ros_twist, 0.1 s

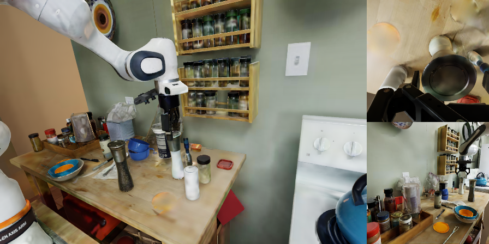R 486 -189 187, 0 1 -100, 94 33 0, 84. Camera -53 -612 467, 78 54 -32, 54 -84 -9

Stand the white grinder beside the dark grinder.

twist: {linear: {x: 0.000, y: 0.000, z: 0.000}, angular: {x: 0.01, y: 0.01, z: 0.04}}
gripper: {position: 0.045}
